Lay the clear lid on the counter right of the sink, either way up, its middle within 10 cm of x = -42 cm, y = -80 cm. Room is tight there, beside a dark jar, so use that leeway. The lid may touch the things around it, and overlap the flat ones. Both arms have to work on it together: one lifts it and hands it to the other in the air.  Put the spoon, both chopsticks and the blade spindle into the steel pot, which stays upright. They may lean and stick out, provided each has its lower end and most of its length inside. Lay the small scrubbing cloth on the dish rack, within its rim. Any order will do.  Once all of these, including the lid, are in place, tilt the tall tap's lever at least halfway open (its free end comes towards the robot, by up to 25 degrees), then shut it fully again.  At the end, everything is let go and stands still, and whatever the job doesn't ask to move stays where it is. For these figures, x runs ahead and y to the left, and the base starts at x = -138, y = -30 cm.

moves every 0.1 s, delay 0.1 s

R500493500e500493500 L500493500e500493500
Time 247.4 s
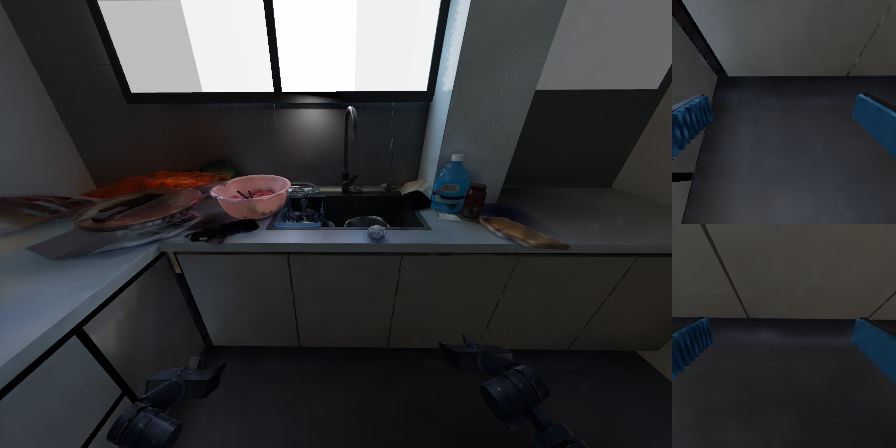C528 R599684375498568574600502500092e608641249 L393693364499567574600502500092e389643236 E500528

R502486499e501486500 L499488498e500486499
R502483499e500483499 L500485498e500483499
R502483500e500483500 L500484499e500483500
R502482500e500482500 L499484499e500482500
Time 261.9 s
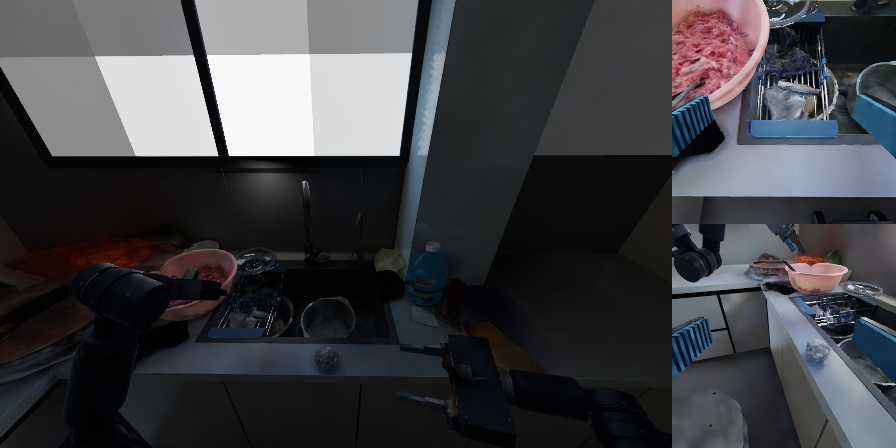C528 R530623318407522529530501596092e664597264 L408623371500574568600501499092e400628290 E500528

B517490500
B518490500
B518490500
B518490500
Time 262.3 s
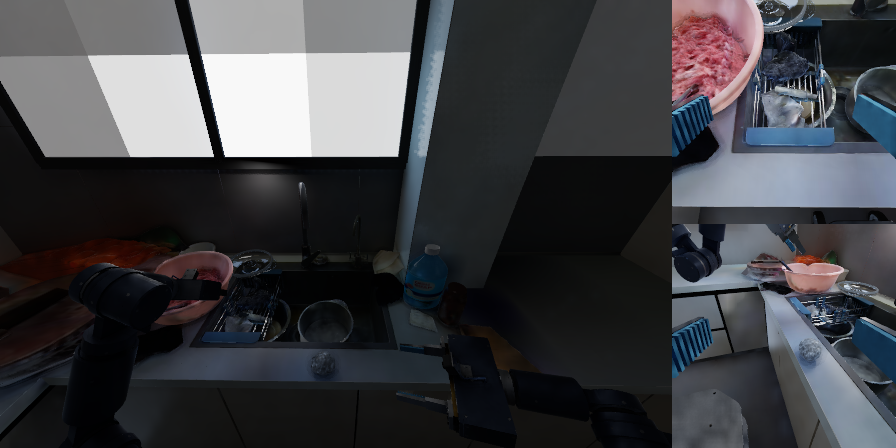C528 R531621317407522528529501596092e665594264 L408621370500574568600501500092e400625289 E500528

B517490500
B517490500
B517490500
B517490500
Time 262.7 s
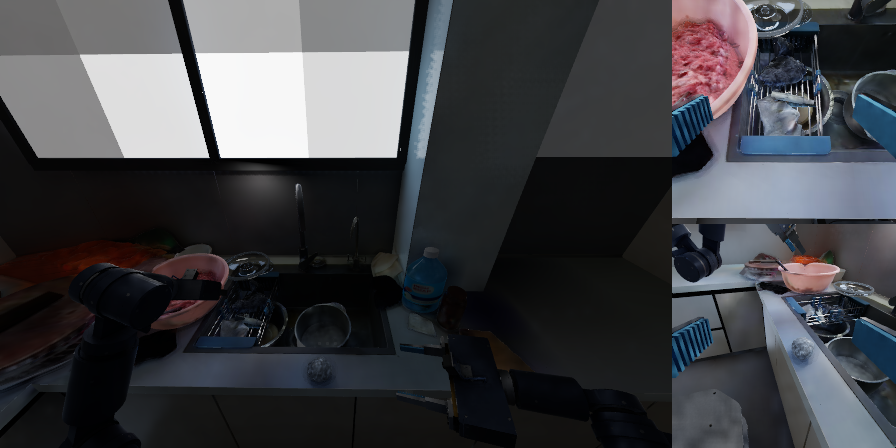C528 R533622317407522528529501596092e668596264 L411622369500574568600501500092e403627288 E500528

B518490500
B518490500
B518490500
B518490500
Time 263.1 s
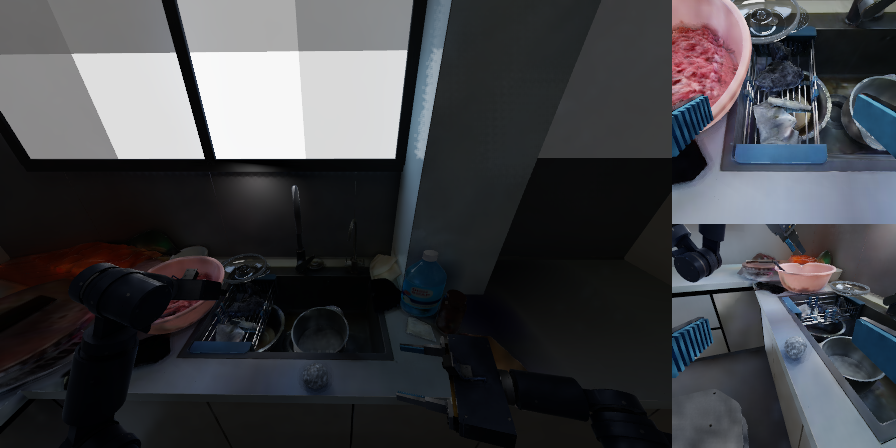C528 R532621316407522528529501596092e667594263 L410621369500574568600501500092e402625287 E500528

B517490500
B517490500
B517491500
B517491500
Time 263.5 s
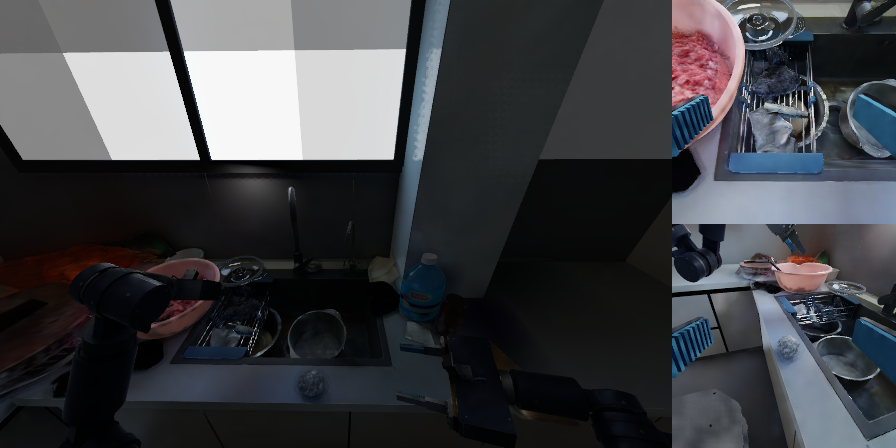C528 R532620323406522526527501596092e668593272 L409620373498574568600501502092e403624292 E500528

B518490500
B518490500
B518490500
B518490500
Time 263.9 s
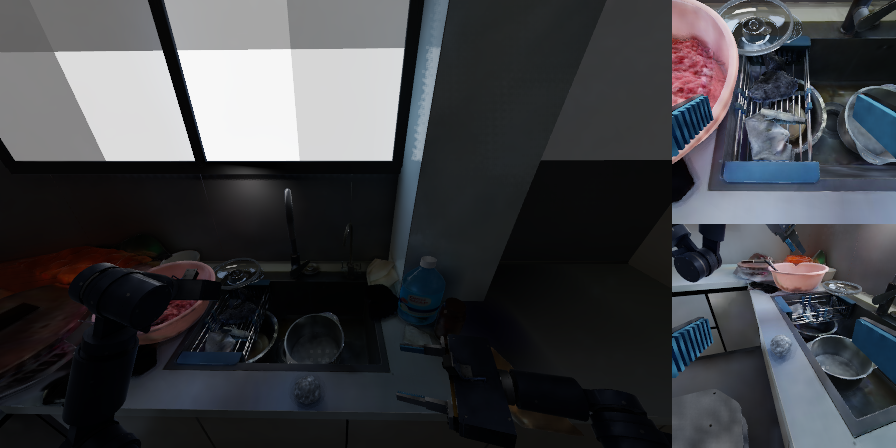C528 R534622317407522529530501595092e668595263 L412622371500574568600501499092e403626290 E500528

B517490500
B517490500
B517490500
B517490500
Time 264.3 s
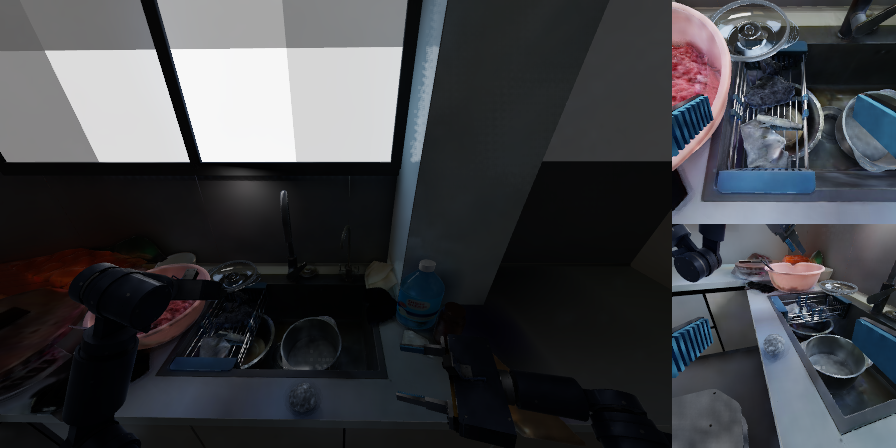C529 R530621317407522528529501596092e665594264 L408621369500574568600501500092e400625288 E500528

B518490500
B518490500
B518490500
B518490500
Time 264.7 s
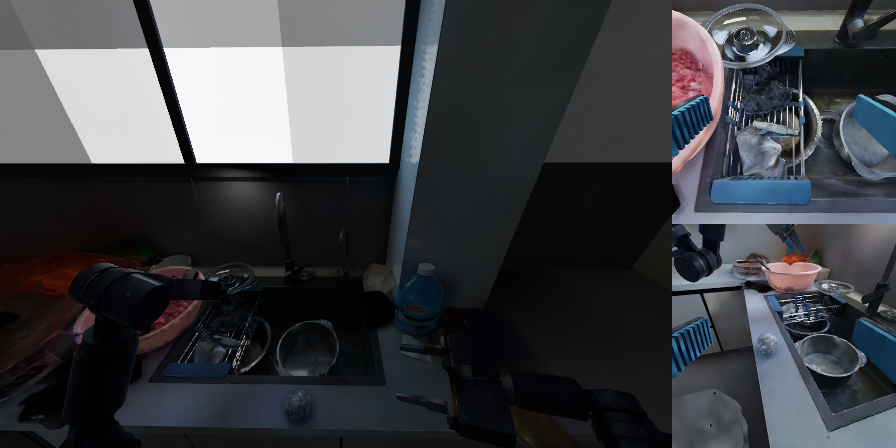C528 R534621316406522527528501596092e669594264 L411621367499574568600501501092e404626286 E500528

B517490500
B513492500
B508495500
B505497500
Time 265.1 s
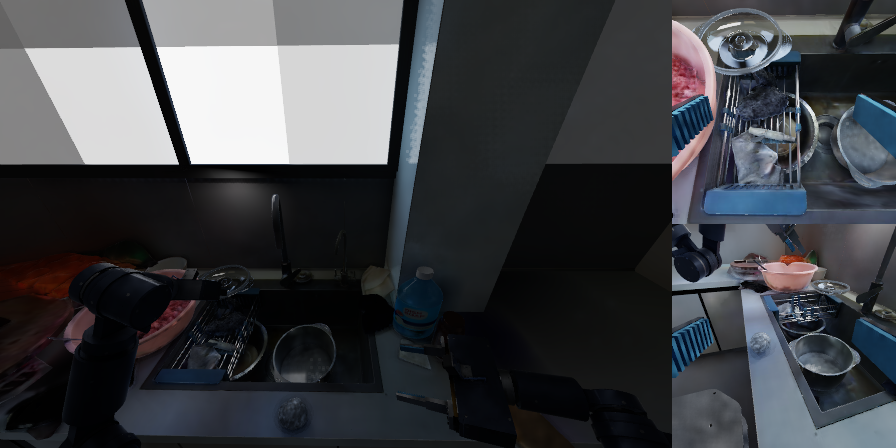C529 R535620320407522529530501596092e669593266 L413620373500574568600501499092e405624292 E500528

hold
hold
E586611
E586611
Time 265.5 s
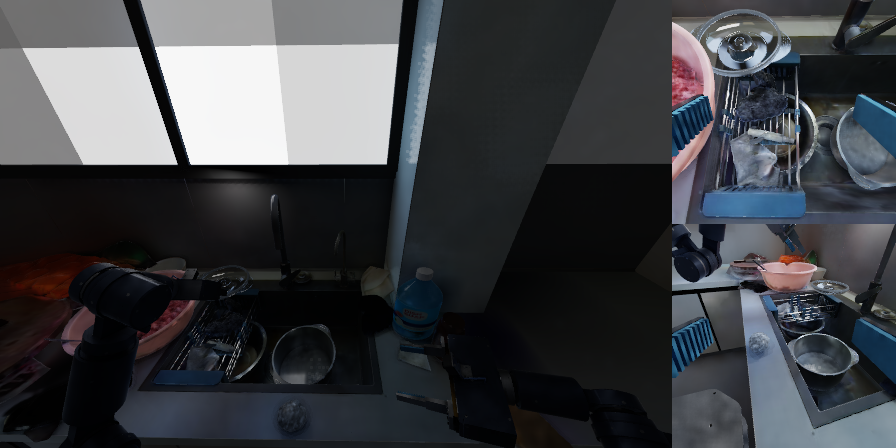C529 R535620320407522529530501596092e669593266 L413620373500574568600501499092e404624292 E502531

E539564
E507515
hold
hold
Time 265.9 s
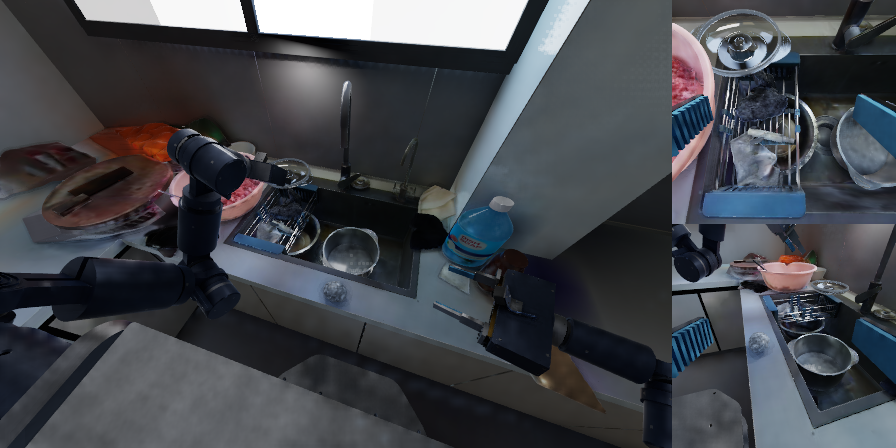C550 R556614302419522554555501583092e670587212 L454614388519574565596501471092e423618312 E517550

L500504501499506502460
L501507501499512504460
L501510500498517506463
L501513500497522508484
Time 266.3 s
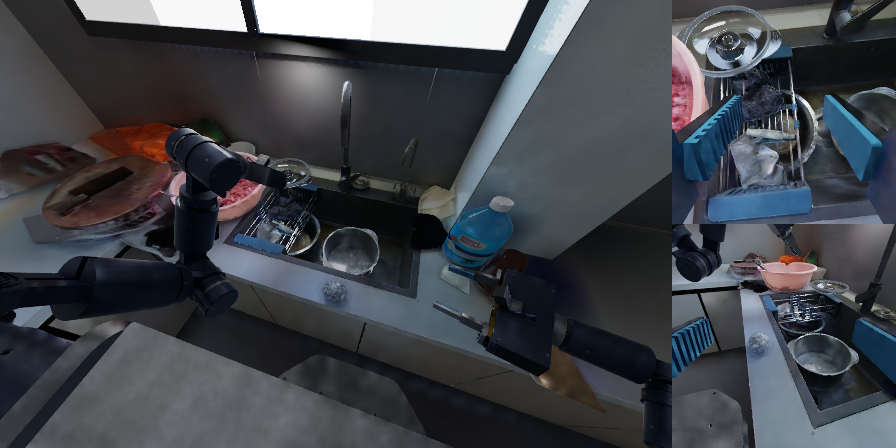C550 R556614302419522554555501583092e670587212 L455617387524576560591504458045e420618313 E517550

L501513501497523508500
L501513501497522508500
L501513501497522509500
L501513501497523509500
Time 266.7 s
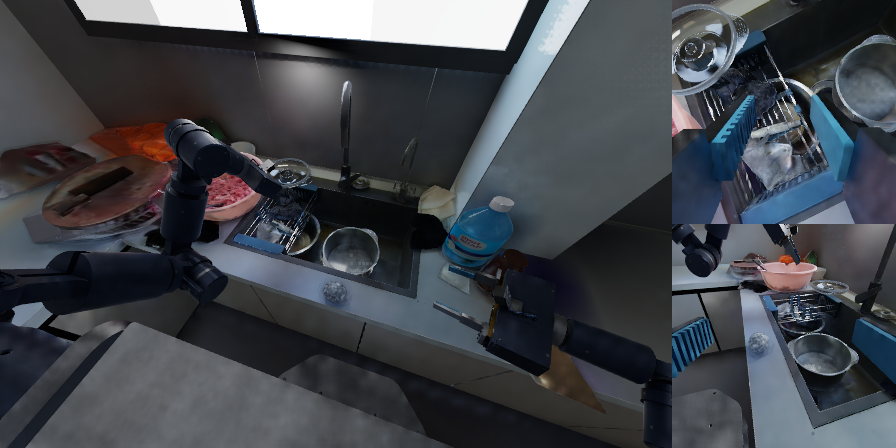C550 R556614302419522554555501583092e670587212 L456623387532583546569513429036e411615317 E517550

L500512500497523508500
L500512500497523508500
L501513501497523508500
L501513501497522508500
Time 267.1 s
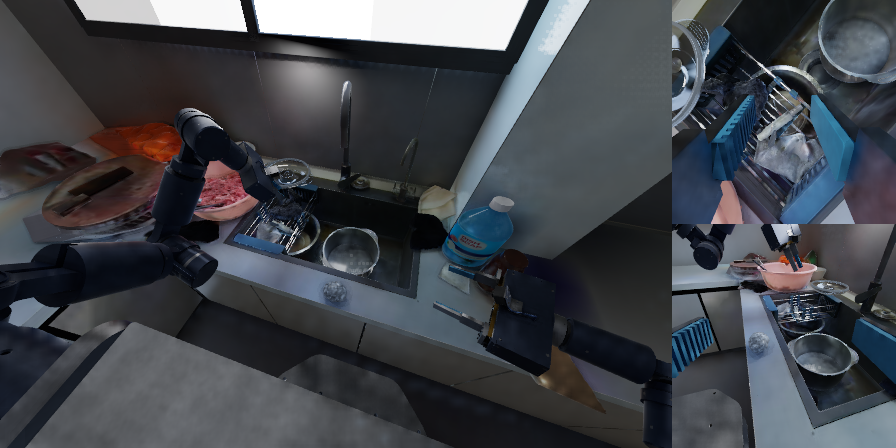C550 R556614302419522554555501583092e670587212 L456629387535589529536516408036e405609323 E517550

L500512501497522508500
L500512501497523508500
L501512501497523509500
L501512501497522509500
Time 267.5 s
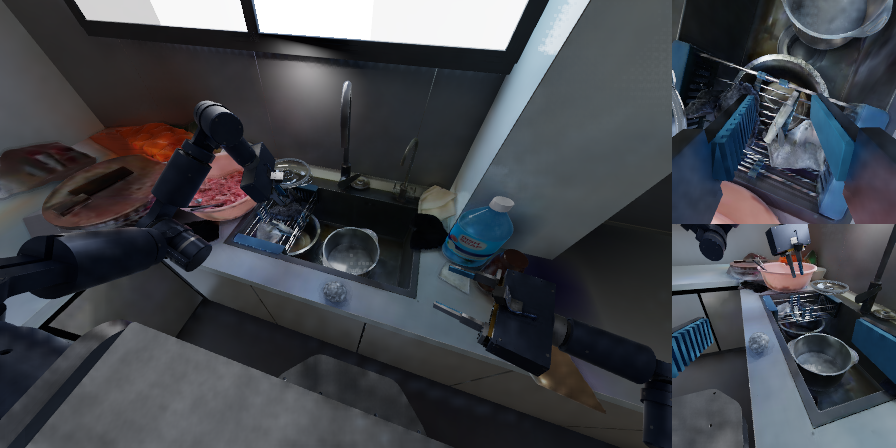C550 R556614302419522554555501583092e670587212 L456635388530595513499514401036e403600329 E517550

L501512501498522508500
L500512501497523508500
L500519502497520508500
L501526503498517506500
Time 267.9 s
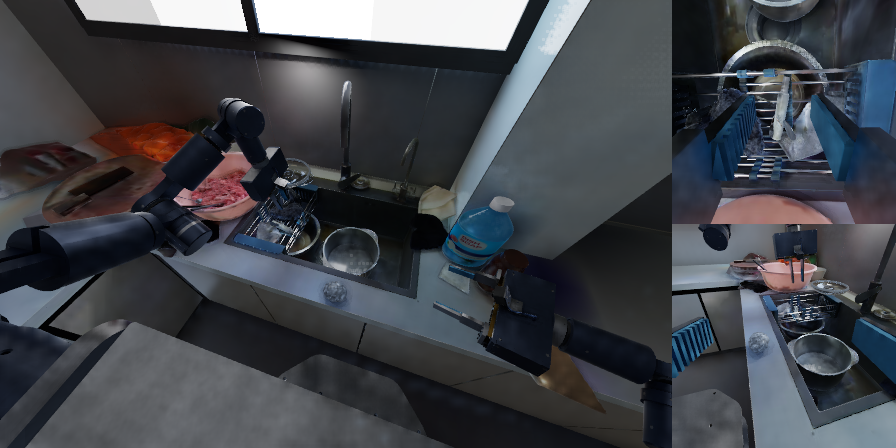C550 R556614302419522554555501583092e670587212 L455642389519598500463507407036e406591334 E517550

L500540505499510503500
L500550507
L499545505
L499535504
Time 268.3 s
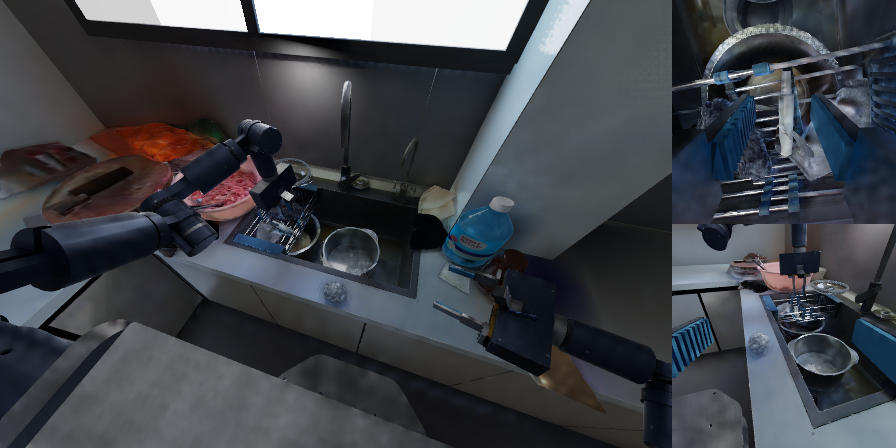C550 R556614302419522554555501583092e670587212 L456659391515599497452504412036e410591334 E517550

L500518502
L501503500
hold
hold
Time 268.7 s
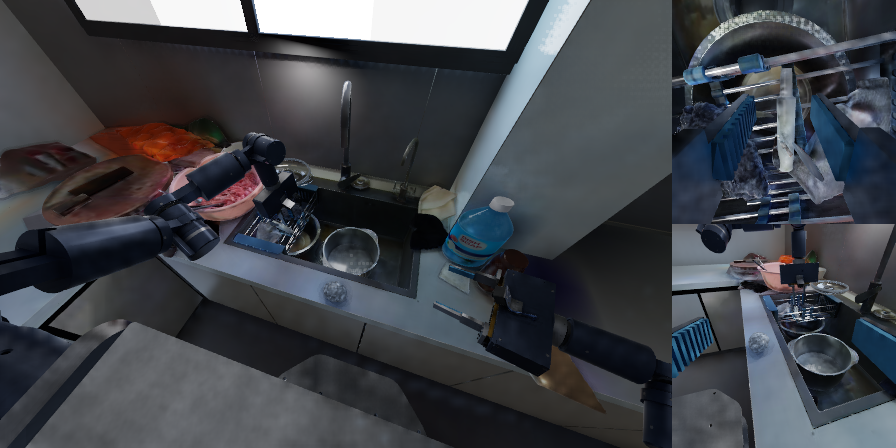C550 R556614302419522554555501583092e670587212 L455667391515599496452504412036e411593333 E517550

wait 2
L501506498501499500500
L501511496502499499500
L502518495502499499500
L502522496502499499500
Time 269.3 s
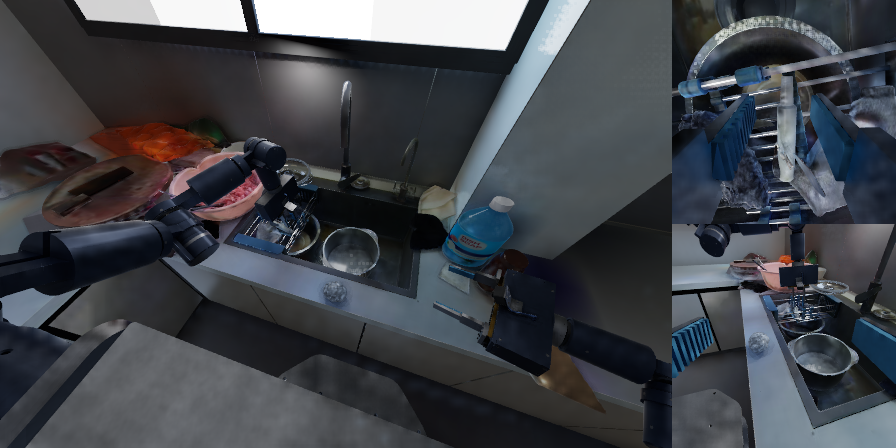C550 R556614302419522554555501583092e670587212 L457670390516599499452506412036e411596332 E517550

L503521498
L503520499
L503515499
L502511500
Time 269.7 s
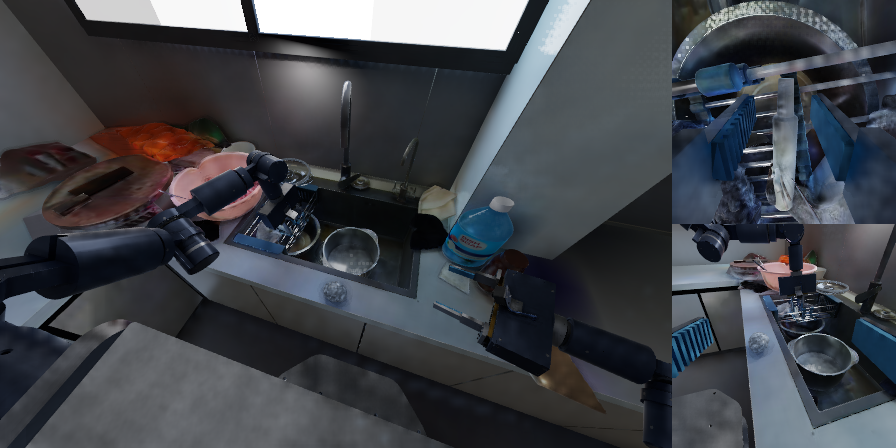C550 R556614302419522554555501583092e670587212 L457678390516599501453508412036e410600329 E517550

L501506500
hold
hold
hold
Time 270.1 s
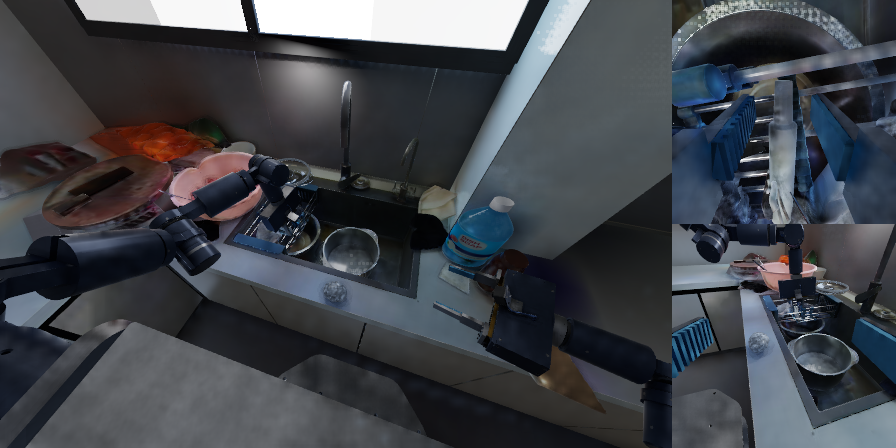C550 R556614302419522554555501583092e670587212 L457680390516599500453508412036e411600329 E517550

L501501500
L501502500
hold
L500501500
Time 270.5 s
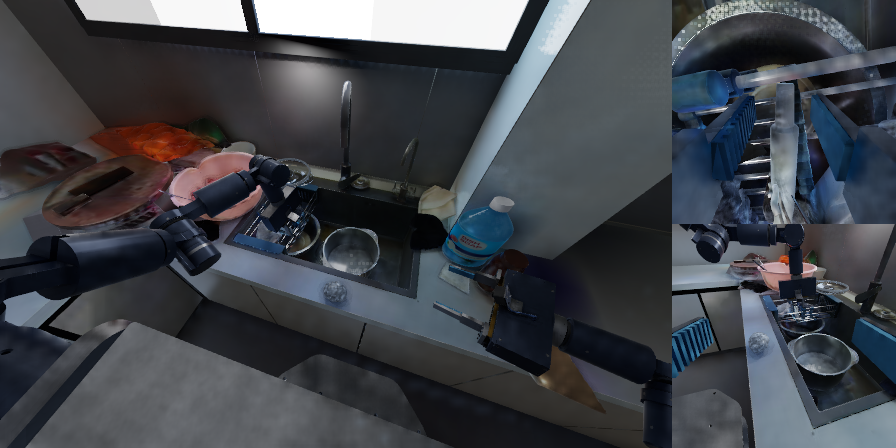C550 R556614302419522554555501583092e670587212 L458681390516599500453508412036e412601329 E517550

L500502500
L500502500
L500502500
hold
